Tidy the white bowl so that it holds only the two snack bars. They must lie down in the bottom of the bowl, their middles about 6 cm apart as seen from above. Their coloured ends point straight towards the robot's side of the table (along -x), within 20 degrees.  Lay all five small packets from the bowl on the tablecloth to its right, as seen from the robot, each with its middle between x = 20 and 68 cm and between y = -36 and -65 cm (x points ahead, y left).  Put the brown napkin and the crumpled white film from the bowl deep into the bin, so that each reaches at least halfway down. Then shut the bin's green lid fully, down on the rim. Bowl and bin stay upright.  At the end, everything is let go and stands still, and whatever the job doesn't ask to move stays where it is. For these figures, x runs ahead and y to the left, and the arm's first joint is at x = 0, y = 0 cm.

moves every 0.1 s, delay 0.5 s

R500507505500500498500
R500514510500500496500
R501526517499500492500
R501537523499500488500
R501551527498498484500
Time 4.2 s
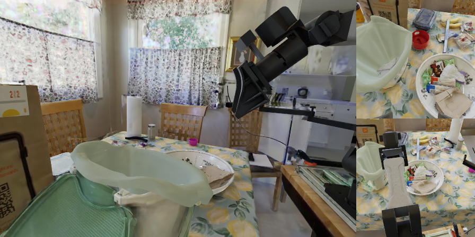C513 R540520363427567514517498599072

R502559528497497482500
R504563529496496482500
R506567530496495481500
R507569531495495480500
R507570531495494480500
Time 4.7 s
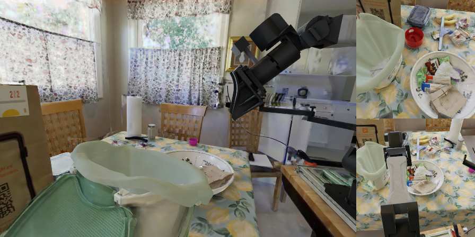C513 R540523370431570517521497598072

R507568531494494481500
R506563532495494483500
R502555533496495486500
R500550533496495488500
R500546530497495490500
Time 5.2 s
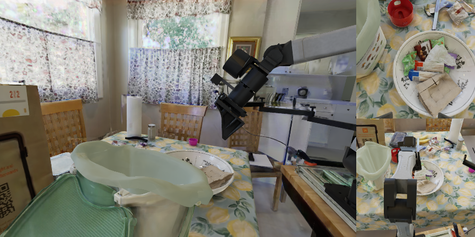C513 R541543385448584515521496598072

R501545528497495491500
R503539521497496492500
R503534517497496492500
R503523510497497495500
R503516504498497496500
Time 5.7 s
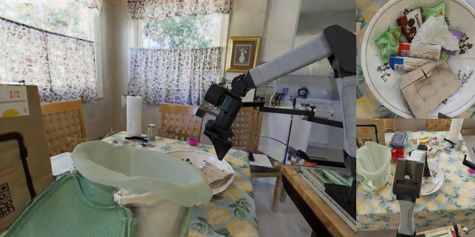C513 R543566398467594509519498598072

R505511499498497497500
R505511498498498497500
R505511498498498497500
R505511498498498497500
R505510498498499497500
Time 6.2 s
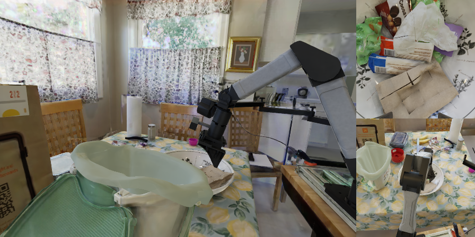C513 R542576407473596506517498599072

R504508498498499498500
R503504498
R502501499
R502501498
R501501498
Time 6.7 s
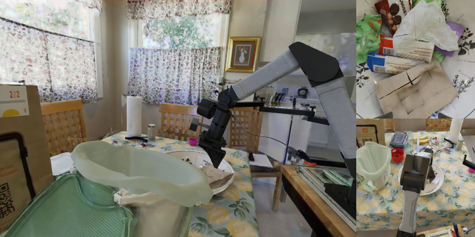C513 R543578407474597506515498599072

R501501498
R501501498
R502501498
R502501498
R502501498
R502501499
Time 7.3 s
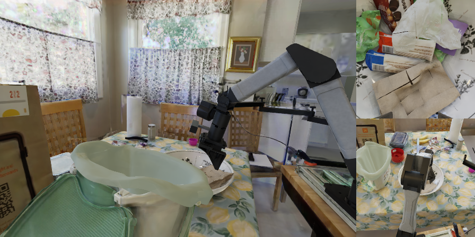C513 R543579407475597505515499599072

R502501499
R498510499
R494519500
R492527501
R489526502
R487518504
R488513505502501503500
R489511505503501503500
R490510504502501503500
R490507503502501503500
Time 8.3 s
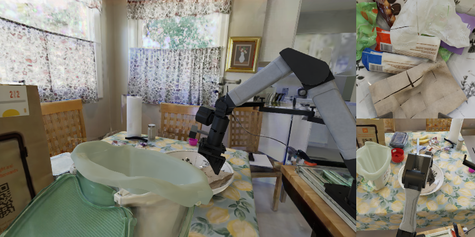C513 R544583406478597502515501599072

R492507502502501503500
R492508502502501502500
R493511501
R495513500
R495510500
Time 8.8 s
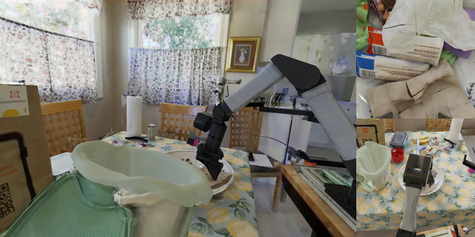C513 R543590407478598502515501599072

R496507499
R496506499
R496506499
R497506499
R497506499
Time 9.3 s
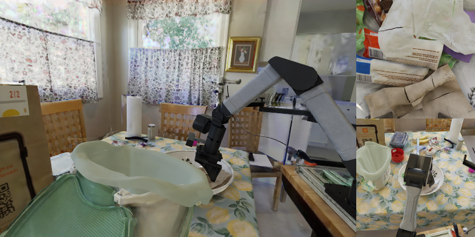C513 R542592408477597503514501599072

R497505498
R498504499
R498503499
R500502500
R500502500
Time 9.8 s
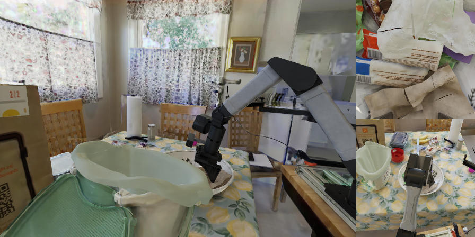C513 R541593408477597503515500599072

hold
hold
hold
hold
hold
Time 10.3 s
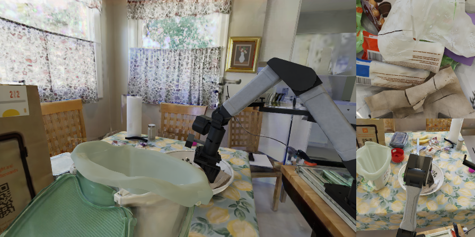C513 R540594408476597504515500599072

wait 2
R501501499
R501502499
R501502499500500500460
R501502499500500500460
R502502500500500500460
R504502502500500500460
R505503500498500499479
R506503498498500499489
R506502498498500499489
R505501497498500499489
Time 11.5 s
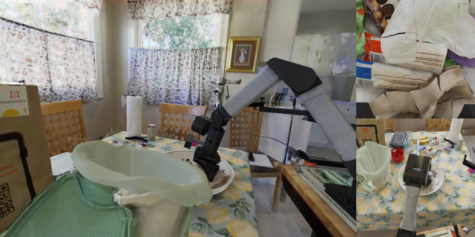C513 R539594407475597505515499599031

R505496497497499498490
R504491496497499498490
R504480496
R504470496
R503464497
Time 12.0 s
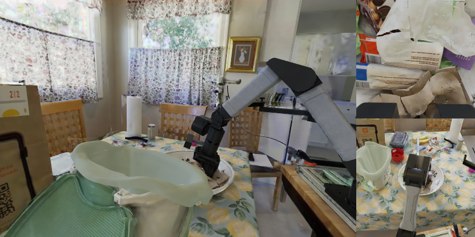C513 R539594408475597506516498599011

R503458498
R502458500
R501459502
R498463504
R496465506503500503491
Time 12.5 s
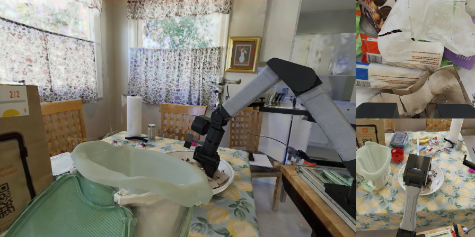C513 R539594408475597505515499599011

R495466507504500504491
R494466508504500504491
R494467507504500504491
R493468508504500504491
R492471508504500504491
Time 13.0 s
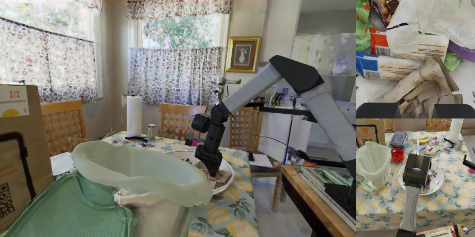C513 R541591405479598501515502599009

R491477509504500504491
R493486508504500504492
R496495506503500502492
R499501504
R499503503
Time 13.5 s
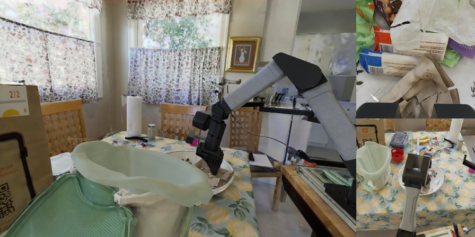C513 R542587405480598500515503599008

R499503503
R499503502
R499502502
R498502502
R498502501
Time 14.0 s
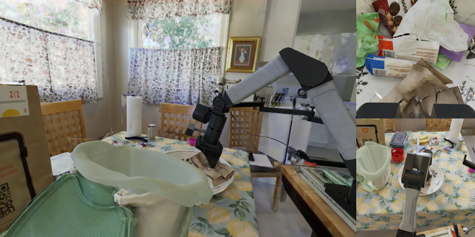C513 R540582406476597503515501599008

R499502501
R499503500
R500503499
R501503499
R502503498
R502503498
R502503498
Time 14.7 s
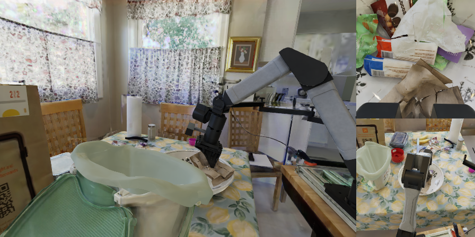C513 R540582407476597504515500599008

R502503498
R502503498
R499493493499501501492
R496483488498502504492
R491467480498503508492
R486451475498505512492
R478435466497506516492
R475429458495507518492
R476428451492508518492
R479429447490509516492
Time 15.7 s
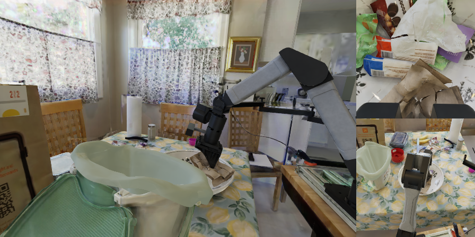C513 R540581407476597504516500599008

R479429444488509516492
R477425443487509517492
R473420443488509518492
R471416443488509519492
R471419442487509518492
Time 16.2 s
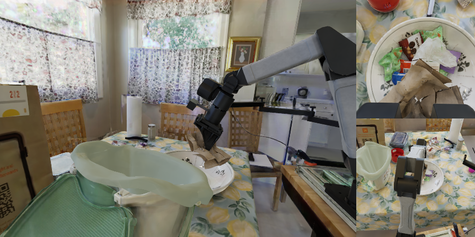C513 R531558397456589509521501598008

R472425442486509516492
R474435444486509513492
R474442445487510511492
R473454447487510508492
R470468449487509504492
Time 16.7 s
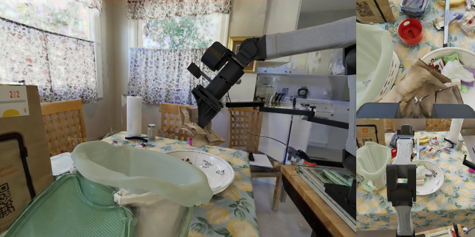C513 R519533378437578506526514595008

R468489452488509499492
R468504455488509496492
R471519459490508493492
R473526464491508491492
R476540472493507488492
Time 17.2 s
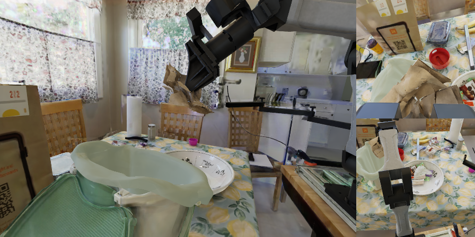C513 R505506356421562501525531591008

R478552477494506486492
R487564488496505484492
R493570495497504483492
R497571500498503483492
R497574502498503483492
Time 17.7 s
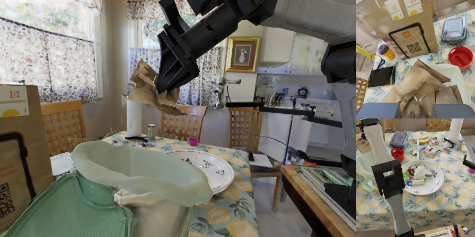C513 R490509339422562499531540586008

R496577502498502483492
R497577501498502484492
R498570502498502486492
R498562502498502489492
R498553501498502492492
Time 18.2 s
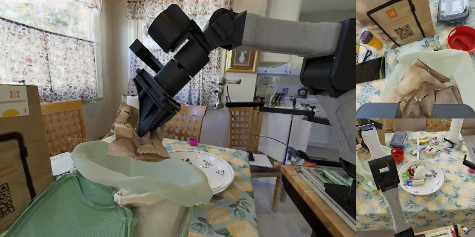C513 R484531336434575499540536584008

R498550499498501494492
R498549498498501495492
R498550498498501496492
R498537498498501497492
R498524498498501498492
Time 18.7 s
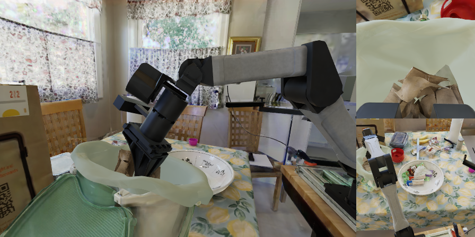C513 R484556337448585500546528584008

R496511498498501500540
R496506498498502501540
R497506498498501500540
R499507498498501499523
R500506498498501499505
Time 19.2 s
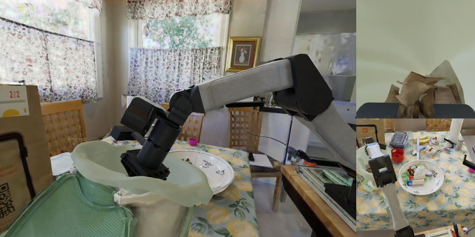C513 R484573337455589501548524584008

R500505498
R499483499498501501500
R499462499498501504500
R500440498498500506500
R502420497499500509500
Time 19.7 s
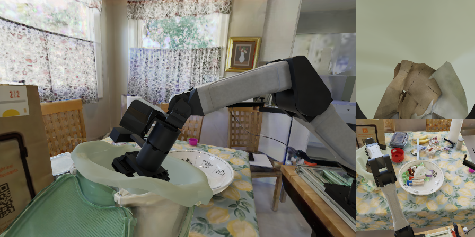C513 R483574337454589501548524584054

R506397494499500513500
R509380491499499517500
R513374489499499520500
R517377488500500520500
R517413489500499513500
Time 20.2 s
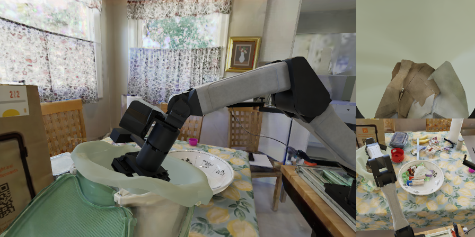C513 R483573337454589501550525583055

R515448491501499507500
R513477495
R513489498
R513490498
R513490498
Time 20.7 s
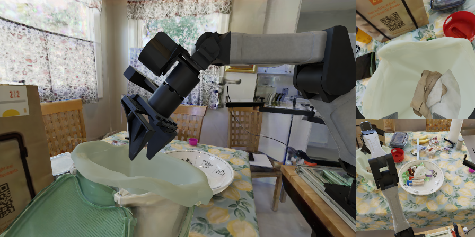C513 R484541336439579500545535582055

R511489498
R509488499
R505488500
R502492501
hold
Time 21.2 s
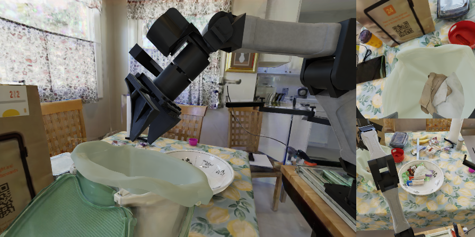C513 R485531334434575499542538582055

R499504500
R499505500
R499505500
R499504500
R499504500
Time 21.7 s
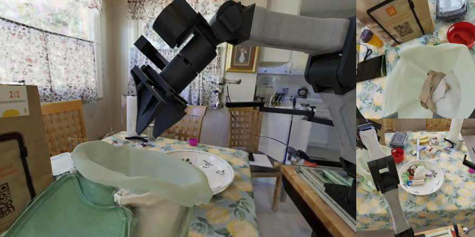C513 R488527334434575500542537583055

R499504500
R499504500
R499504500
R499504500
R504494507501499500500
R508484514502499501500
R514478524504498502508
R519472532505496504508
R523471543506495505505
R525473547507494505500
R524483547507492504500
R523493545507490504500
R521503545507489503500
R517506546508488504500
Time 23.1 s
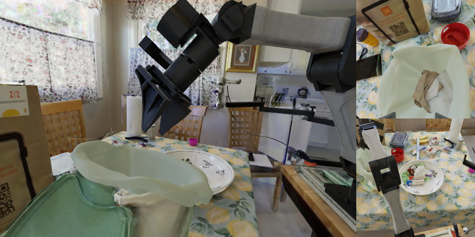C513 R491526339435576502542534584063

R513509547508488506500
R511512547509487507500
R510517546509487507500
R507521545510487506500
R504524544510487506500
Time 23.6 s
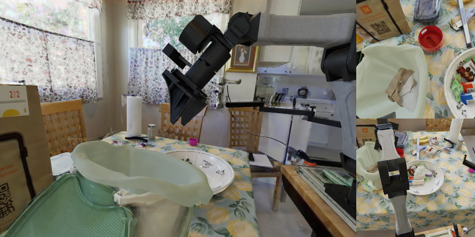C513 R503527358438579505541527587063

R502527544511486506500
R500531543510487506500
R499537543510487505500
R497541540510488503500
R497546538509488502500
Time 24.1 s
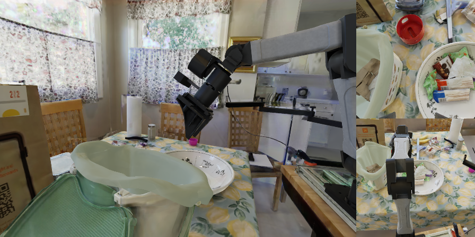C513 R514543378444583506535517592063

R497543534508489502500
R496539532508489502500
R494530528507491503500
R492525524506492504500
R491514517505493504500
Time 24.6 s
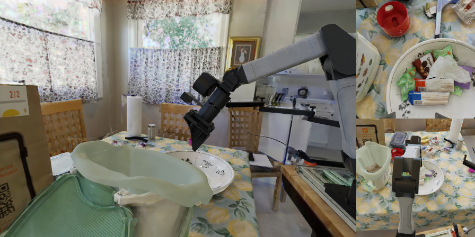C513 R521558393446584507526509596063

R491508511504494505500
R491503508503496505500
R491502506502496504500
R492501505501497504500
R492501505501497504500
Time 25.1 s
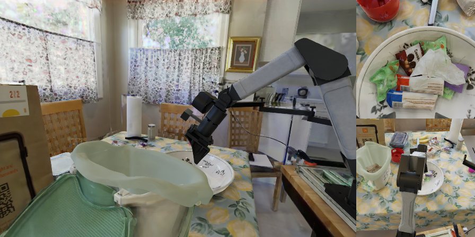C513 R523573402449585508519502598063

R493501505501498503500
R496501504
R498501502
R498499501
R499498501
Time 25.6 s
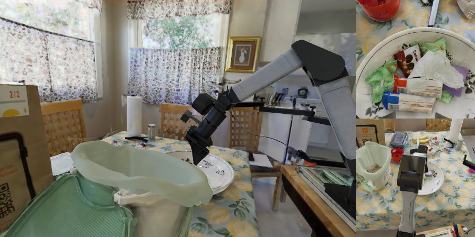C513 R523574403447585508517501599063

hold
hold
R491506502
R482514503
R475519504
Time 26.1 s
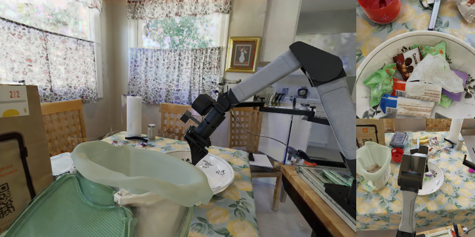C513 R521574405445583508515500599063

R473516504
R476508503
R479504501502501503500
R483503501502502503500
R487505501501502502500
R489504501501502502500
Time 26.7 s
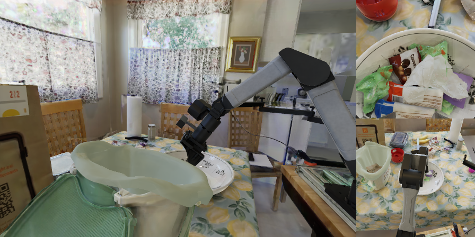C513 R519580406446584507515501599063

R490503500
R490502500501502502500
R491503500
R492506499
R493505498
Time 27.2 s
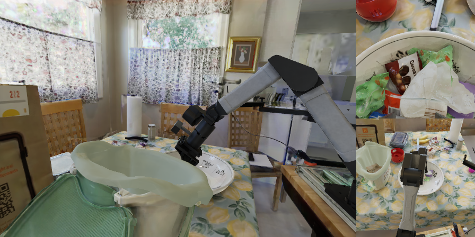C513 R514586407446584506514501599063

R493502498
R493499498
R493498498
R494498497
R495498497
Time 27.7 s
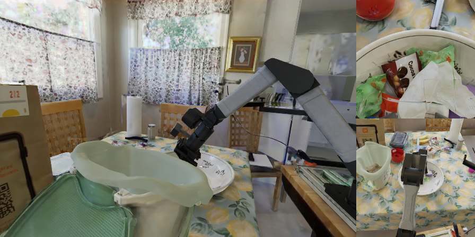C513 R513588407445584507514501599063

R495499497
R495498498
R496498500
R497498502
R499498502
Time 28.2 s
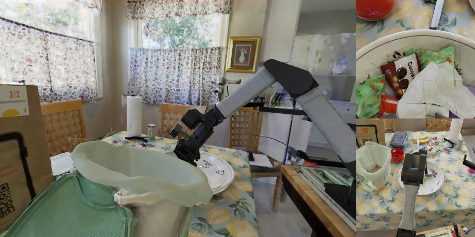C513 R513589408445583507514501599063

hold
hold
hold
hold
hold
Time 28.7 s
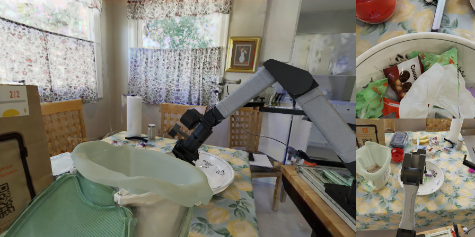C513 R511589406445583507515501599063

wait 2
R501500500500500500495
R501500500500500500495
R500500500500500500495
R501500500500500500495
R500500500500500500495
R500500500500500500495
R501495500500500500495
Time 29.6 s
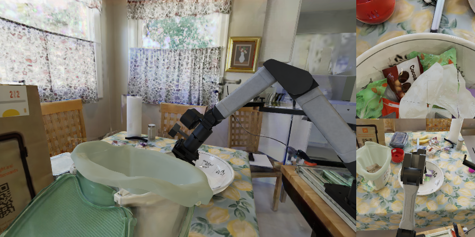C513 R511589407445583508515501599059

R500490500500500500495
R501480500500500500495
R500469500500500500495
R501463500500500500495
R500458500501500500495
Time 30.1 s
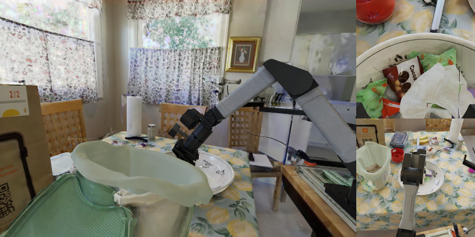C513 R511589407445583508515501599048

R501460500501500501495
R501465500501500501495
R503473498500500500495
R504480498500500499495
R504481498500500499495
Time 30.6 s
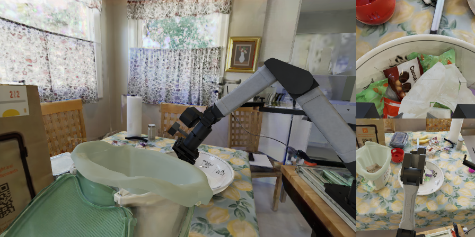C513 R511586407445583507515501599035

R503481498500500500495
R501480499500500501495
R501480499500500501495
R500482500501500501495
R499486500501500501495
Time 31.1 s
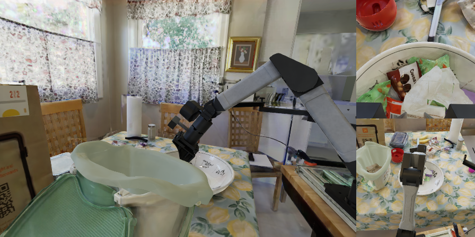C513 R511581407445583508515501599027

R500494500500500501495
R502502499500500499495
R503505498499500499496
R502505499
R502505499
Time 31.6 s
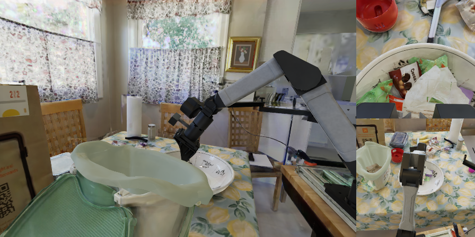C513 R511578407445583508515501599012

R502505499
R502505499
R502505499500500499507
R502505499
R502505499
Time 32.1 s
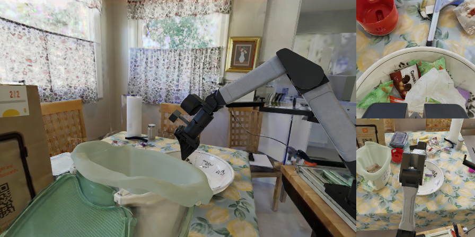C513 R511575407444582509515500599000

R502505499
R502505499
R501504499
R500502500
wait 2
R502499498501504500540
R505498497501508500540
R506496496502510500540
R503489497503511502532
R499482500504512505518
R497479502505513506506
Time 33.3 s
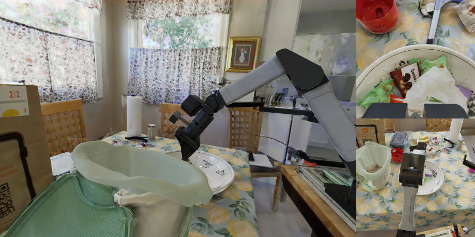C513 R512576407445583508516500599005

R498481502505513506500
R496484503504510505500
R494486503503506504500
R493486504503504505500
R493487504502502505500
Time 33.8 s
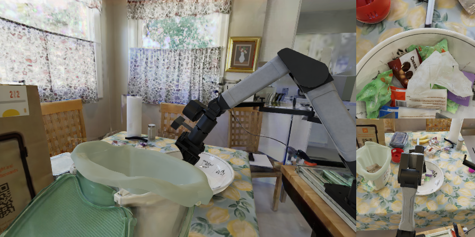C513 R517580404451586513524500597065

R492487503502502505500
R493486503502501504500
R493487503502501504500
R494490502501500503500
R496494501
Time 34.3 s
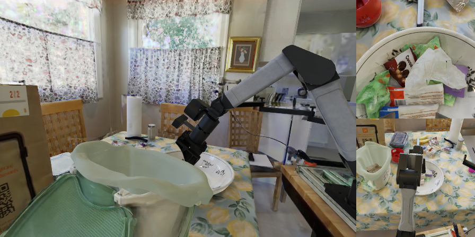C513 R518579403452585520534497594064

R498498500
R498499500
hold
hold
hold
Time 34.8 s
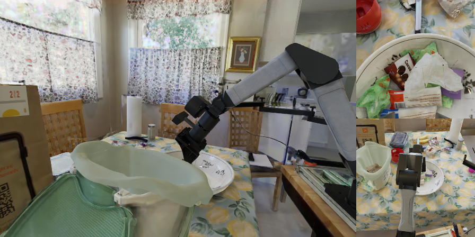C513 R517576404449583522536497593064

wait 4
R502502499
R502503499
R502502499
R496507501499508500500
R490512504499515500500
R485517506498522500500
